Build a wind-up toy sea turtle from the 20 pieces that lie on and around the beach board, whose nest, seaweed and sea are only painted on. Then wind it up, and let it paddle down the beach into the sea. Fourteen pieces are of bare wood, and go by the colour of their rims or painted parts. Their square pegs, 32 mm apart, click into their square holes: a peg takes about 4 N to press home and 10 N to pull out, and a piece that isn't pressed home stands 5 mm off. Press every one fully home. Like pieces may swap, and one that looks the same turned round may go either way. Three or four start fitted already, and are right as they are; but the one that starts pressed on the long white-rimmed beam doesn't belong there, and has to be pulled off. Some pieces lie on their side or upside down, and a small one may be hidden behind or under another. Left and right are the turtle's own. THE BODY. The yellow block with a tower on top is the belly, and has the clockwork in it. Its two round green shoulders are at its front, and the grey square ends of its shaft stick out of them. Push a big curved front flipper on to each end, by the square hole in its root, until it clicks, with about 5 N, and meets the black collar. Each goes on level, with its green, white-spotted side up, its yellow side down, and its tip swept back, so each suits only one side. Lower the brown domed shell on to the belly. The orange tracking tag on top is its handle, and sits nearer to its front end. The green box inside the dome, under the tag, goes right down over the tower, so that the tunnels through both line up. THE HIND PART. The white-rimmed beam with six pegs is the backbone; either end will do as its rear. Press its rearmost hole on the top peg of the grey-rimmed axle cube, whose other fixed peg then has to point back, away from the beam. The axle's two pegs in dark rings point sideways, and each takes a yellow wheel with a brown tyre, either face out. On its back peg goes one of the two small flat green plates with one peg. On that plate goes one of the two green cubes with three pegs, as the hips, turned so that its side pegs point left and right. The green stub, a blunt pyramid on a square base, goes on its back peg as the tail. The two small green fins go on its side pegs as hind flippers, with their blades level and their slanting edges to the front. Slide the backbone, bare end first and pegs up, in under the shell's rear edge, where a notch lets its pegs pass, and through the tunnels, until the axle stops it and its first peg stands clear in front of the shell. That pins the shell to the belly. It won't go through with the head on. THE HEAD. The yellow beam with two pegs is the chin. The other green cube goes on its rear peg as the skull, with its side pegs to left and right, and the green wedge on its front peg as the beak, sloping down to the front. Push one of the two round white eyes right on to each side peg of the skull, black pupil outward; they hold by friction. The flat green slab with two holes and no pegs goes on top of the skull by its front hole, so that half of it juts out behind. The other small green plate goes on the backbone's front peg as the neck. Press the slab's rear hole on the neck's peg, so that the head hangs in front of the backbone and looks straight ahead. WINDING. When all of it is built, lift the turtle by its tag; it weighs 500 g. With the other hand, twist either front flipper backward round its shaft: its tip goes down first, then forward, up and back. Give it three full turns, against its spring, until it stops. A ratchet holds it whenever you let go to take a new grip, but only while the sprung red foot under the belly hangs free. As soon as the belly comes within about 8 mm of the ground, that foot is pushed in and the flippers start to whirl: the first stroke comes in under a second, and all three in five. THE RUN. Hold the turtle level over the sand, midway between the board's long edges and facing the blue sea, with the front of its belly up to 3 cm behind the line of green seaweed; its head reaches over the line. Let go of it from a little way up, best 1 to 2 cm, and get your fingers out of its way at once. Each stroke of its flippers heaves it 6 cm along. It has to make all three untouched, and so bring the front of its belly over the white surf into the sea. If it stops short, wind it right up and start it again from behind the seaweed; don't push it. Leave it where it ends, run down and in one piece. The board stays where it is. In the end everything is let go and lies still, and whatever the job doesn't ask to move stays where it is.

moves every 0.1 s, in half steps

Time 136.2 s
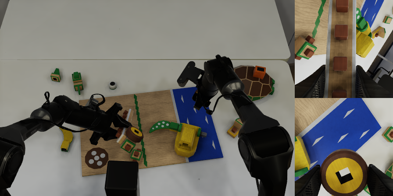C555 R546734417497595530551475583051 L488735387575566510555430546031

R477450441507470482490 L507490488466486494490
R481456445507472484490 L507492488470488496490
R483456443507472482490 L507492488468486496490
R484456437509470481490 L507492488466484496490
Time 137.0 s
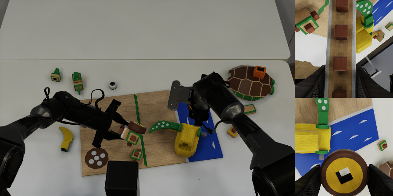C555 R538719398500591541516460590051 L489732384576565502542448575031

R495464446511472483490 L505492488466486498490
R495464440515468481490 L505494486460484500490
R491468444519462479490 L503490484454480501490
R486472457521460479490 L503492482452478501490
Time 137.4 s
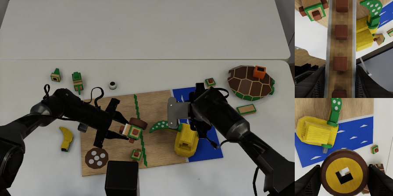C555 R537714388500588548495452587051 L489730382576565497533464587031

R480480471521458479490 L503492482452478503490
R479486479521460479490 L503492482452478503490
R477488481521460479490 L501492484452478503490
R477488481521460479490 L501492482450478505490
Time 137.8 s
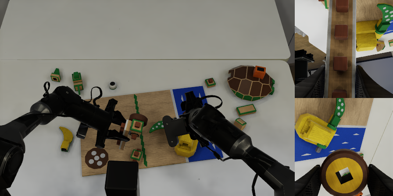C555 R533712383496582557469445577051 L489728380576565492521488597031

R475486479523458481490 L507494480450480505490
R475486479523458481490 L513498479450480507490
R473486477523460481490 L529506486452478507490
R473488477523460481490 L545512489454476505490
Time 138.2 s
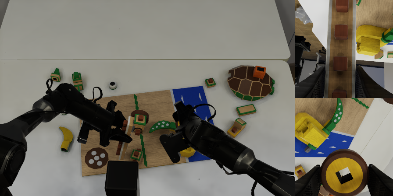C555 R528710378490576565446441560051 L492728378575565486508512599031

R473488475523460481490 L555518485452476507490
R473488475523460481490 L559522485452476507490
R472488473523458483490 L559522485454474509490
R472488472523458483490 L559522483456476508490
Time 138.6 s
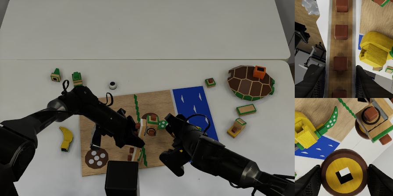C555 R523709373480569570429441538051 L500731375574565480494535593031

R473492475521460483490 L547516485464480506490
R473494479521464485490 L535512490472486504490
R480504499515474487490 L522506495484490503490
R487510513510486491490 L514504497490494501490
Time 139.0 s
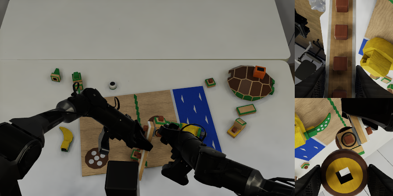C555 R519709370471564571419444518051 L504733374573565478486546588031

R491512521506492494490 L510502499494498500490
R497514522504496494490 L508502500
R499516522 L508502498
R501514522 L508502496
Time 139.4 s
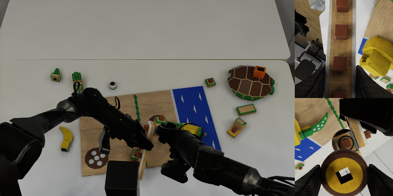C555 R518711372470563571418444514051 L505733374573565478486546588031

R501510518 L504502494
R503506512 L501502490
R503504510 L501504490
R505504510 L501504490
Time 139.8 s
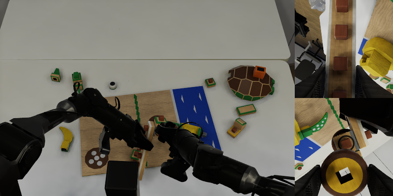C555 R518711373470563571418445514051 L505733374573565478486546588031

R504500508500504498490 L502502492
R504498506 L504502492
R504498506 L504502492
R504498508 L504500492
R504498508 L504500492
R504498506 L504502492
R504498506 L504502492
R504498506 L504500492
R504498508 L504500492
R504498508 L504502492
R504498506 L504502492
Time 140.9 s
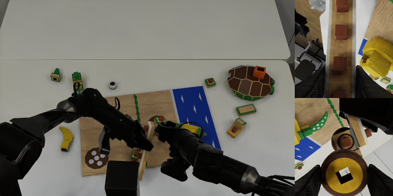C555 R518711373470563571418444514051 L504733374573565478486546588031

R504500506 L504500492
R504500506 L504502492
R502500506 L504500492
R502500506 L504502492
R502500506 L502502494
R502500506 L502500494
R502500506 L502500496
R502500504 L502500496
R502500504 L502500494
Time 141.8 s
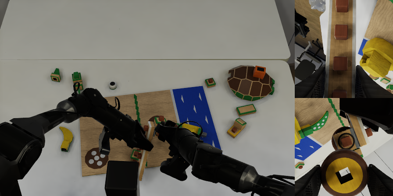C555 R518711374471563572418445515051 L504733374573565478486546588031

L502500494
L502500494
L502500494
L502500494
L502500496
L502500496
L502500496
L502500496
L502500496
L502500496
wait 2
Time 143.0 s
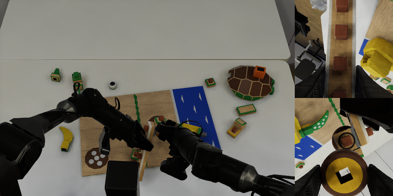C555 R518711374471563572418445516051 L505733373573564477485547587031

hold
R491514490498502502490
R485526481
R485530479498504502490
R485530481
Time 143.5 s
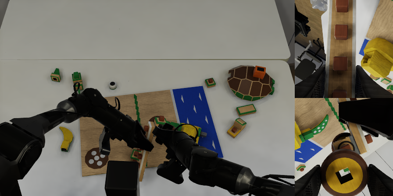C555 R516714372472563572419444517051 L505733373573564477485547587031

R485526485498504502490
R485524485
R489520489
R492516496500500502490
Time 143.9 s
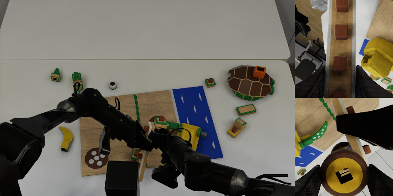C555 R513716371471563572420443518051 L505733373573564477486547587031

R492516502
R492514502500498502490
R492512502
R494510502
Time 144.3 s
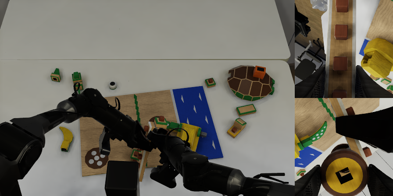C555 R513717372472563573420443518051 L505733373573564477485547587031

R496508502
R498506500
R498502498
R498498496500500504490
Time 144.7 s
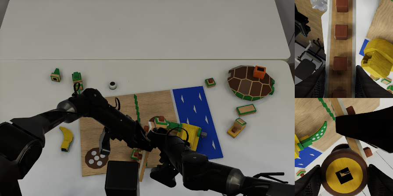C555 R513718372472563572420443518051 L505733373573564477485547587031

R498498496
R498498496
R498500496
R498500496
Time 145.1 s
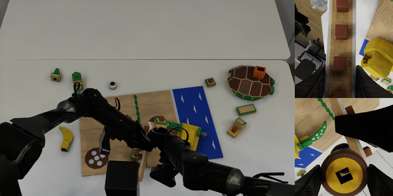C555 R513718373472563573421442519051 L505733373573564477485547587031

R498500496
R498500494
R498500494
R498500494
R498500494
R498500494
R500500496
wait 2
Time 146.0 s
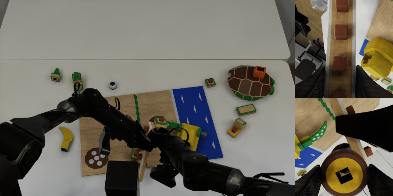C555 R513718372472562573421442519051 L505733373573564477485547587031

hold
R496498496506506498490
R494500496512516493490
R496502498514524491490
R502502504515528489490
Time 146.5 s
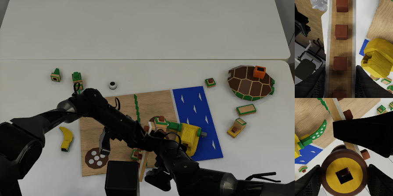C555 R511718371478559577421443521051 L505733373573564477485547587031

R499500510510518495490
R497500514506510500490
R497500514
R499502514
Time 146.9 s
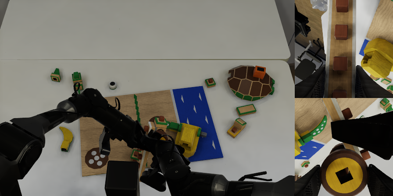C555 R511719372482557580421443523051 L505733373573564477485547587031

R499502512
R497502512
R499502514
R499502516
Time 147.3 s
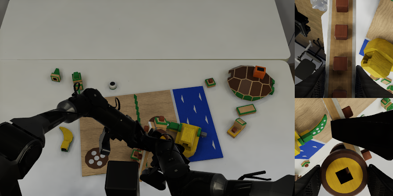C555 R511719373482557580421443523051 L505733373573564477485548587031

R507500514
R515498511498500498490
R519496513
R523496515
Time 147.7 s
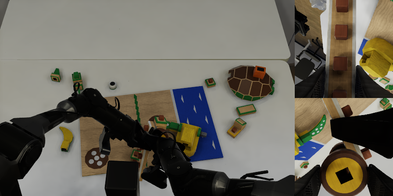C555 R511719373480557579421443522051 L505733374574564478484548586031

R521498515494496500490 L500500496
R517502515490490503490 L500500496
R511502511488484505490 L500500494
R508504508486480507490 L500500494
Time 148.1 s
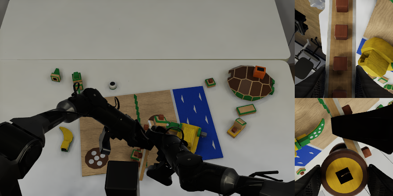C555 R512718374472561574422441519051 L505733374574564479483548586031

R506508502490488503490 L500498492500506500490
R504510498496496496490 L500498492500506500490
R502512494498504494490 L500498492
R502512496498504494490 L500496494
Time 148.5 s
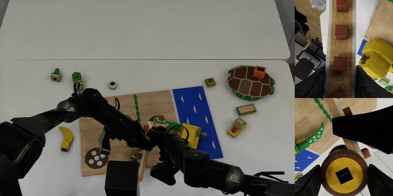C555 R511719374469562571421441517051 L505734374573564477484548586031

R504510500500504496490 L500496496
R504510502
R504510504
R502504504
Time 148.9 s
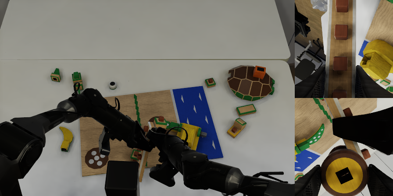C555 R511719373469562572421441517051 L504734373573564477485548586031

R498500504498502500490
hold
hold
R500502504
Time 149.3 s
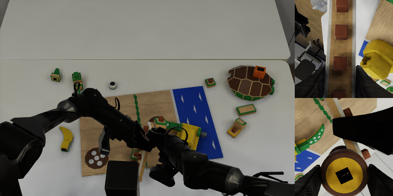C555 R511719373469562572421441517051 L504734373573564477485548586031

R502502506
R502502504
R502502504
R502502504
R502502504
R502502504
R502502504
R500504504
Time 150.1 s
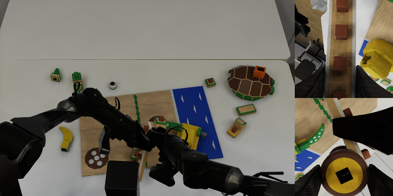C555 R511719373469563572421441518051 L504733373573564477485548587031

R500502504
R500502504
R504498498
R504494492
R505490490500504500490
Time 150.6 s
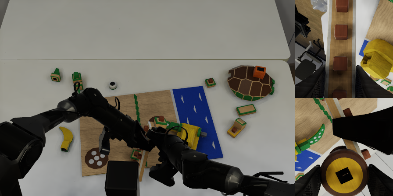C555 R511718373470563572421441518051 L505733373573564476486548587031

R505488486
R505486486
R503486490 L498502506
R502488494 L498502508
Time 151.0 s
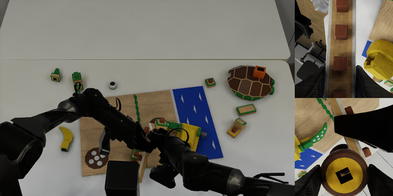C555 R512718372471563572421442520051 L505733372573564475488548587031

R500494496 L498502508
R498500496 L498502508
R498498496 L498502508
R500498496 L498502508
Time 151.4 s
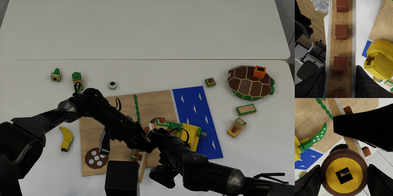C555 R512718372471563572422441521051 L505733372573564475488548587031

L498502508
L498502508
L498502506
L498502504
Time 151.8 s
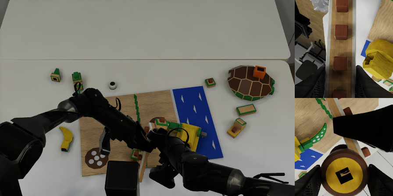C555 R512718371471563572422441520051 L505733373573564476487548587031

hold
hold
hold
hold
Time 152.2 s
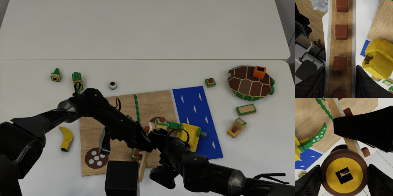C555 R512717371471563572422441520051 L505733373573564476487547587031

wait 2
R502474496 L500500500498498500490
R504454494 L500500498498496500490
R504452496
R504454500498502502490
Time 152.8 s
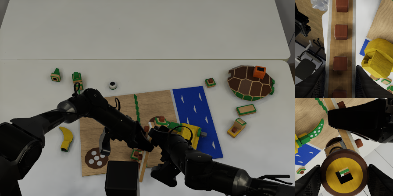C555 R513712370471562573422441519051 L505733373573564477485548587031

R504460502
R502464502
R499480510
R495492516498500500490
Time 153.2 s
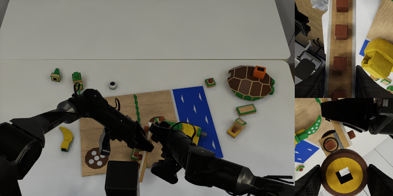C555 R513707371471563572422441520051 L505733373573564477485548586031

R491500519
R487506517498496500490
R487506513
R487504513
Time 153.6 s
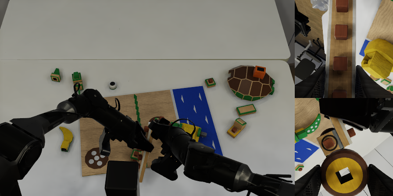C555 R513708373471563572421441520051 L505733373573564477485548586031

R489506513 L500502500500502500490
R489504511
R490502509
R494500504
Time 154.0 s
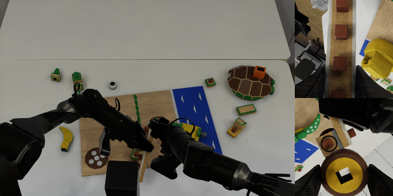C555 R513708374471563572421441520051 L505733373573564477485548586031

R498500504500500500490
R496500502
R496500502
R496500502
R496500502
R496500502
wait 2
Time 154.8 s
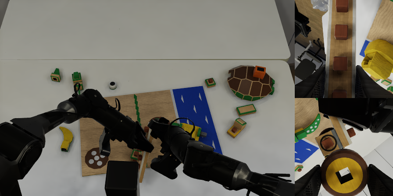C555 R513708374471563572421442520051 L505733373573564477485548586031

hold
hold
hold
hold
R501520490500498496490
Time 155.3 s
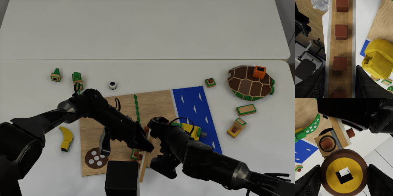C555 R513708374471563572421441520051 L505733373573564477486548587031

R503534480500496492490
R503534480500496492490
R501536480502494492490
R497532484502494492490
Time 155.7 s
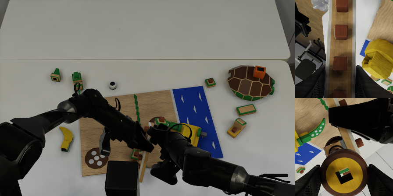C555 R513713371472564571419444519051 L505733373573564477486548587031

R497532486502494492490
R495528488500494494490
R498524496500494494490
R500520504
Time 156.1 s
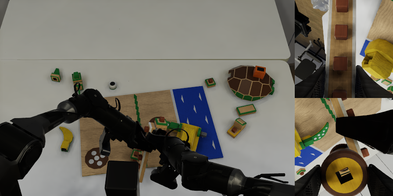C555 R512717370472565571417446517051 L505733373573564477486548587031

R500518506
R502514508
R502512508
R504510506
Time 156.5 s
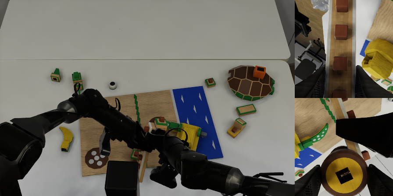C555 R512718371472565570417447516051 L505733373573564477486548587031

R504508502
R504504500502500498490
R506500498
R504500498
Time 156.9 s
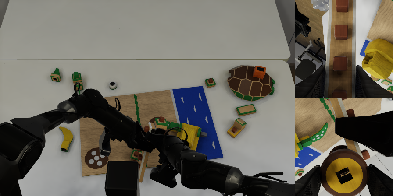C555 R512718372472565571417446516051 L505733373573564477486548587031

R506502498
R506502498
R506502498
R506502498
R506502498
R504502498
R504502498
R504502500
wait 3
R502500500506510496490
R500498500514518491490
R500500502515524489490
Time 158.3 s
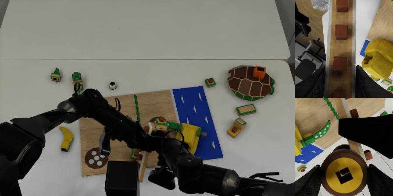C555 R512718371478563574416449518051 L505733373573564477486548587031

R498498504518526491490
R494498508512518497490
R493498512506510502490
R493500512
